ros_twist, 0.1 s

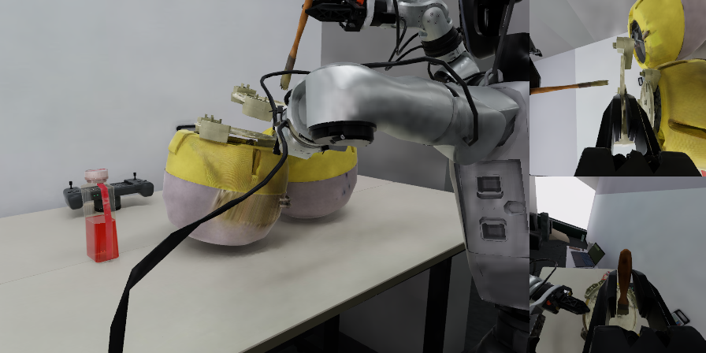R 319 71 439, 48 88 0, 80 -43 42, 18. L 315 119 260, 77 -64 6, 20 16 -97, 4. Camera -239 652 319, 74 -64 -21, -65 -76 0

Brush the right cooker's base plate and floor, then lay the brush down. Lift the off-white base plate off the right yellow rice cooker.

right_twist: {linear: {x: 0.028, y: 0.001, z: 0.011}, angular: {x: 0.17, y: 0.17, z: -0.16}}
right_gripper: {position: 0.000}
left_twist: {linear: {x: 0.000, y: 0.000, z: 0.000}, angular: {x: 0.00, y: 0.00, z: 0.00}}
left_gripper: {position: 0.000}
